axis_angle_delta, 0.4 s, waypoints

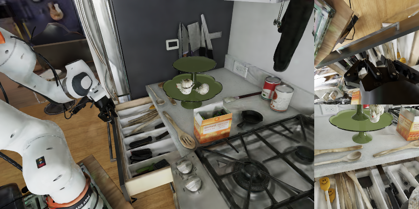R 305 255 18, 22 -15 -97, 74 66 7, 50. Camera 44 -484 584, 50 66 -56, 75 -66 -11

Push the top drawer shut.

position: -6.5 8.1 -3.9; rotation: -0.28 -0.11 0.95 24.2; gripper: 5.0
